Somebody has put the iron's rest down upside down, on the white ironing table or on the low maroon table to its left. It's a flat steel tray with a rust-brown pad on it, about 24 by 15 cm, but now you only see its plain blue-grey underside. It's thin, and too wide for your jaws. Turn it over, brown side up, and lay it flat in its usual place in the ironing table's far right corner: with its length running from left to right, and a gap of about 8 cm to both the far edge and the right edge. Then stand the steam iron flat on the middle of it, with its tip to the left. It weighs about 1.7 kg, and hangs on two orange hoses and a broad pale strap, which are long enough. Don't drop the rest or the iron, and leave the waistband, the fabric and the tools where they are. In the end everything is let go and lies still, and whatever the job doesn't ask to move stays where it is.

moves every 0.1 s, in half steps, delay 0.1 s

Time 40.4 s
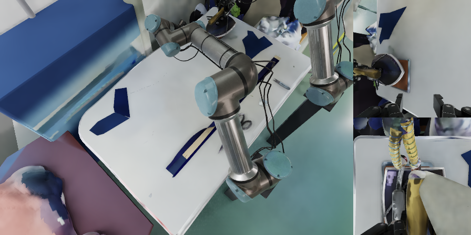C564 R562744544500600500573500432035 L504729484546574549450567445051

R487554516
R492546509
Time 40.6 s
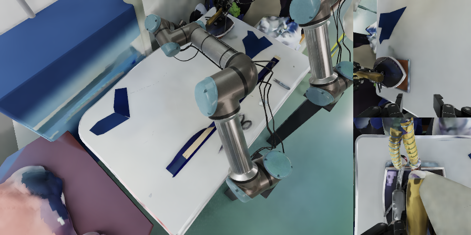C564 R560747547500600500574500432035 L504729484546574549450567445051

R495534504
R500526500
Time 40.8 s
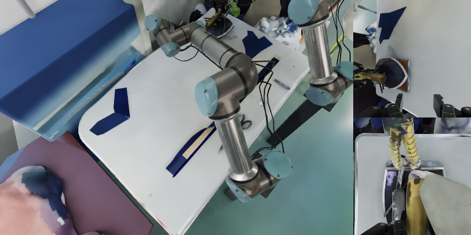C564 R559749548500600500574500432035 L504729484546574549450567445051

R500518500
R500512500
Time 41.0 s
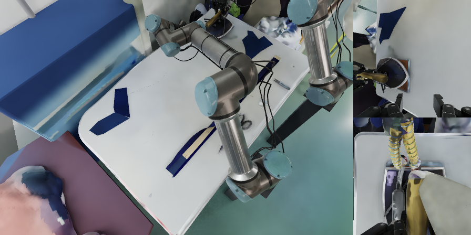C564 R559751548500600500574500432035 L504729484546574549450567445051

R500508500
R500506497
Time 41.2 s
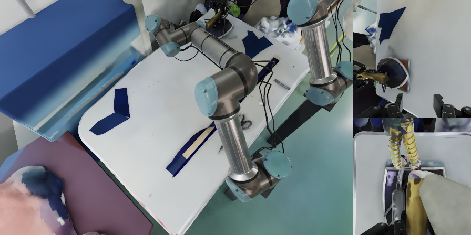C564 R559752548500600500574500432035 L504729484546574549450567445051

R500504497
hold
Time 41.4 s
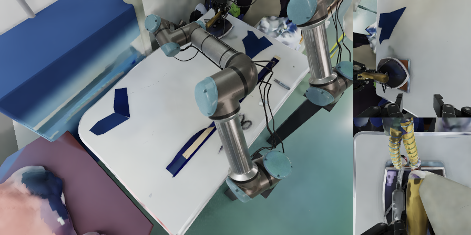C564 R559752548500600500574500432035 L504729484546574549450567445051

hold
hold
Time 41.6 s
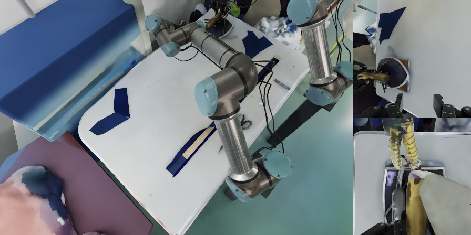C564 R559752548500600500574500432035 L504729484546574549450567445051

hold
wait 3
R501498502500500500540
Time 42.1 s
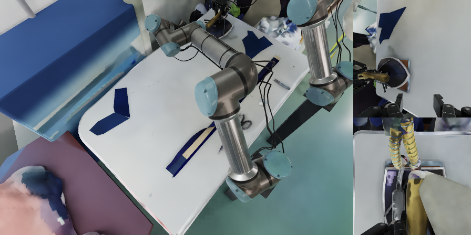C564 R559752547500600500574500432035 L504729484546574549450567445051

R501498502500500500539
R501498502500500500540
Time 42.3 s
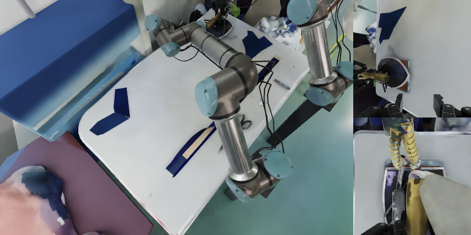C564 R559752547500600500574500432035 L504729484546574549450567445051

R501498502500500500540
R500498500500500500538
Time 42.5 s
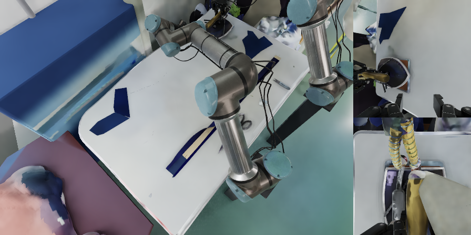C564 R559752547500600500574500432044 L504729484546574549450567445051

R500500500500500500523
R500502500500500500508
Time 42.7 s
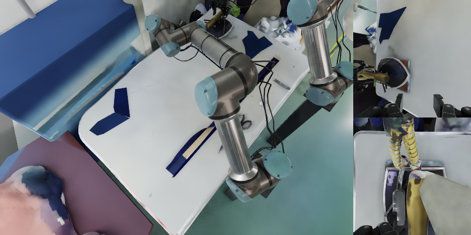C564 R559752547500600500574500432070 L504729484546574549450567445051

hold
hold
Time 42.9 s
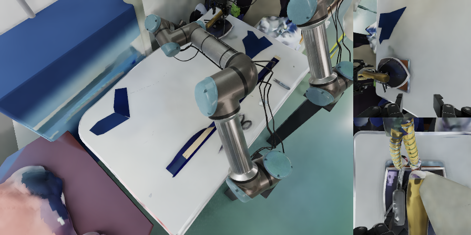C564 R559752548500600500574500432074 L504729484546574549450567445051

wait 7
R502488499
R500474500
R502440499
R500404500
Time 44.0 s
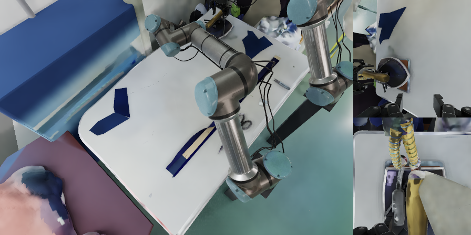C564 R559752547500600500574500432074 L504729484546574549450567445051

R516380492
R536370484
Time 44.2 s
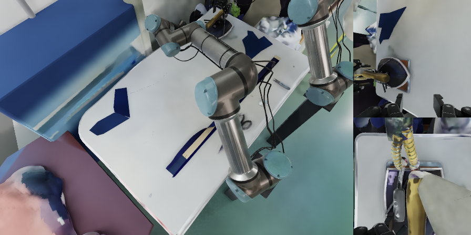C564 R559747547500600500574500432074 L504729484546574549450567445051

R575378462
R611390446
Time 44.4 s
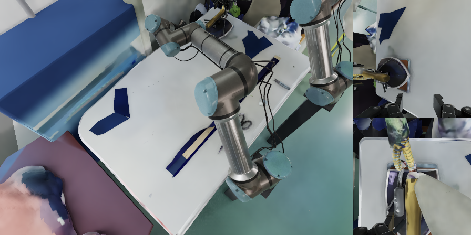C564 R562737546500600500574500433074 L504729484546574549450567445051

R641406429
R660418418
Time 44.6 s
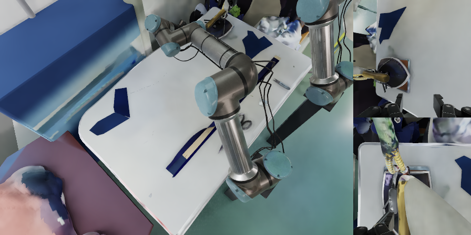C564 R567732544500600500574500433074 L504729484546574549450567445051

R656428419
R648438422
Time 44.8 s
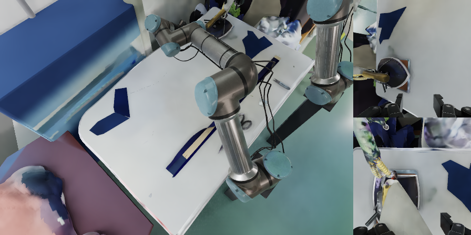C564 R576727539500600500574500433074 L504729484546574549450567445051

R619452436
R592462451
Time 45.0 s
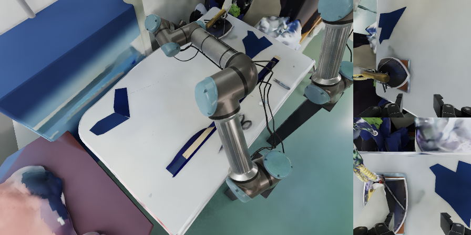C564 R585723534500600500574500433074 L504729484546574549450567445051

R560476469
R534484482
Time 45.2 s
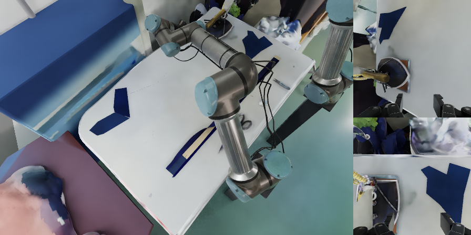C564 R591721531500600500574500433074 L504729484546574549450567445051

R518490490
R509494495
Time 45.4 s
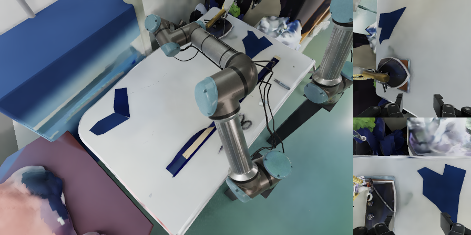C564 R594720530500600500574500433074 L504729484546574549450567445051

R503496497
R502496499
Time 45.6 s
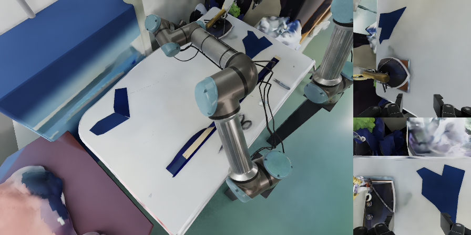C564 R595720529500600500574500433074 L504729484546574549450567445051

hold
hold
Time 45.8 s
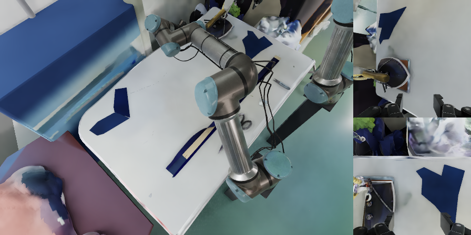C564 R595720529500600500574500433074 L504729484546574549450567445051

hold
hold
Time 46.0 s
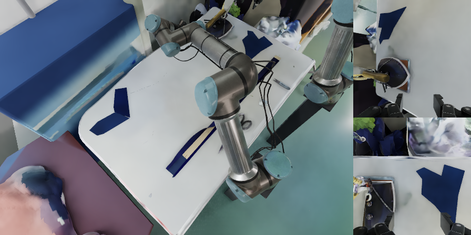C564 R595720529500600500574500432074 L504729484546574549450567445051

hold
hold
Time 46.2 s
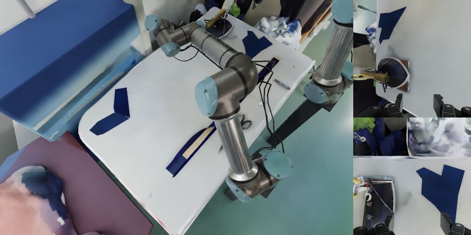C564 R595720529500600500574500432074 L504729484546574549450567445051

hold
hold
